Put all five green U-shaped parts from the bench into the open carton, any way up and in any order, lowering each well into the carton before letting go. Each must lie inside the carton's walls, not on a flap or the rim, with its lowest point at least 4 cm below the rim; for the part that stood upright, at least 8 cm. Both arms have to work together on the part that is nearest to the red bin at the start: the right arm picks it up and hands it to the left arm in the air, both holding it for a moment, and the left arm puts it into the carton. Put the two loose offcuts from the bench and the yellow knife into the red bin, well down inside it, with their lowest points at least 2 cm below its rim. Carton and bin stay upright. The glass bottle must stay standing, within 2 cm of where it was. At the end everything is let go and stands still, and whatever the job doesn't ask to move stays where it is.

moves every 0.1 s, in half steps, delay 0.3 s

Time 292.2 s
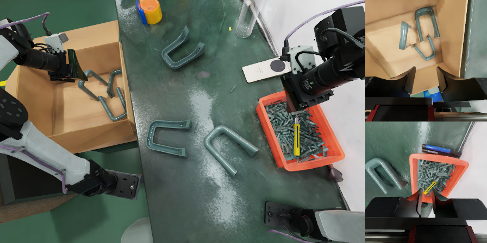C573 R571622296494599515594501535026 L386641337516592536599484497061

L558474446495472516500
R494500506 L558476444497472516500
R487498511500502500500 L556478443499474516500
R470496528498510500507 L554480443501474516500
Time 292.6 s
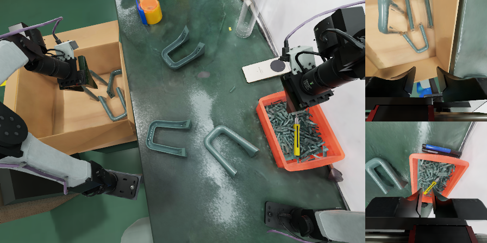C573 R571622296494599515594501535026 L399639327514595529598484507061

R455494543498514500507 L554482445501476518500
R440492556496524500505 L554484445501478518500
R435494552494532500500 L554484443503480516500
R435496546492542499500 L552486439503482516500
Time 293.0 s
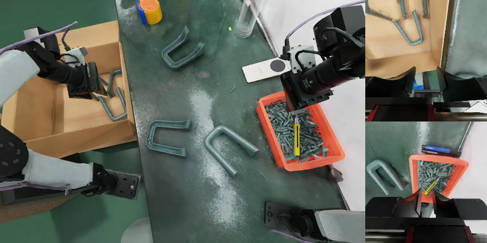C573 R570622298494599516595501532031 L411637317509596526598487514061

R437500542490548497500 L552486437503484516500
R441506540490552497500 L552488435503488516500
R444510536488554497500 L550492433503490516500
R446514533490556497500 L549494429503492516500
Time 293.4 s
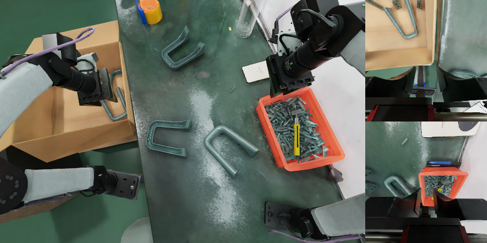C573 R560621309496598518598501517033 L422636310505596527598490517061

R446518531490556497500 L547494427503496516500
R446524531492556497500 L545494429505500514500
R446530531492554495500 L545496429505504514500
R450544531492554495500 L543500431505508514500
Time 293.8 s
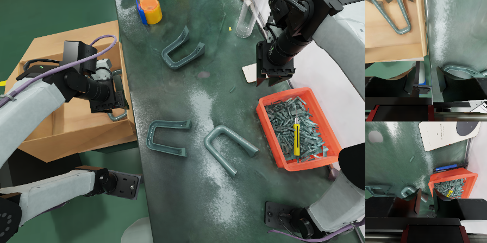C573 R552621317499598517600502495033 L433634303503596528599493514061

R454552529492554495500 L540504432507510514500
R469544512492540495500 L517504451505502512500
R478546507492534495500 L511506459507502512500
R482544503494528496500 L508508466509504511500
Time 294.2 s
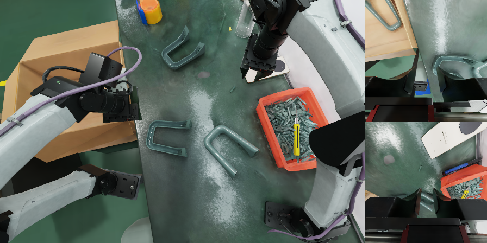C573 R544624324503598518595502469033 L446633294504596529600494504061

R482548507496524496500 L512510463509508511500
R482546507496518496500 L504508474509504509500
R483548509498512496500 L497510484511500509500
R486550507498506496500 L493512490511498509500
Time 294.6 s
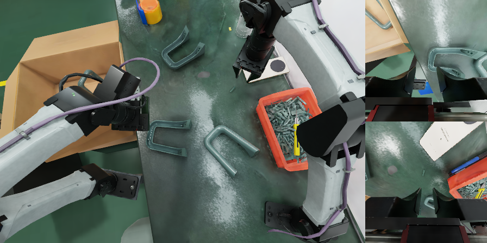C573 R541630327507599515586501450033 L454634286506596528600496493061

R488550507 L495514490511500509500
R488548505498502498500 L494512496512500507500
R486544507 L496512500512500505500
R488540505 L494510504514498505500
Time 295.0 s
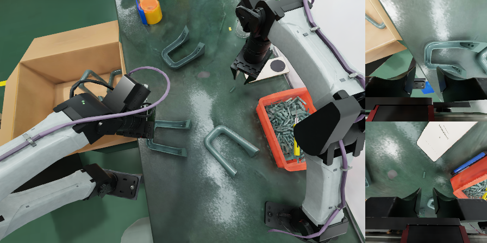C573 R540634328509599513583500444033 L457635282506596527599498487061

R488536505 L494514506514496505500
R488540505 L495516508514496505500
R488538503 L493516510514496505500
R488532503 L491512509512496505500
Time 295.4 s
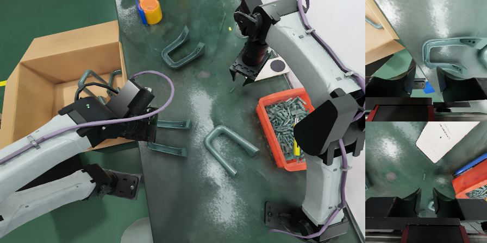C573 R540637328509599513582500442033 L458637280506596527599498484061

R490530501 L489508511512494505500
R490530499496498496500 L487508509512494505500
R490530497494498496500 L485508509512494505500
R490530497494498496500 L485506509512494505500
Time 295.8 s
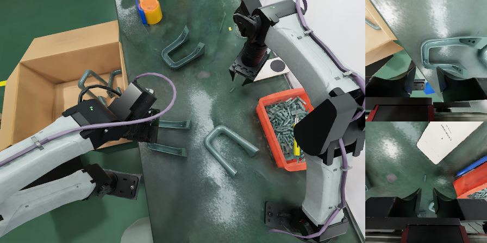C573 R540638329509599514582501442033 L459638280507596527599498483061

R490530499496498496500 L485506509512494507500
R488526501 L485506509512494507500
R488524501 L485506509512494505500
R490524499 L485506509512494505500
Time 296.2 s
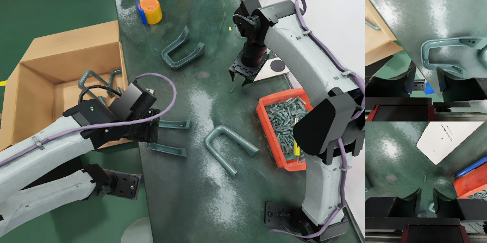C573 R540639329509599514581501442033 L459638280507596528599498483061

R490524499 L485506509512494505500
R490524499 L486504507512494507500
R490524499 L485504509512494507500
R490524497 L490502507510494505500
R490524499 L492500507510496503500
R490524499 L492500507510496503500
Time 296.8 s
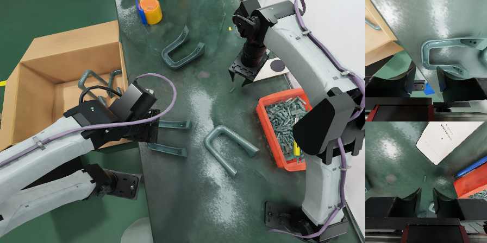C573 R540639329509599514581501442033 L458639280506596528599499484061

R490524499 L492500507510496503500
R490524499 L492500507508496503500
R490524499 L492500505508496503500
R490522499 L492500505508496503500
R492518499 L490500505508496503500
R494516500 L492500505508496503500
R494518500 L492500505508496503500
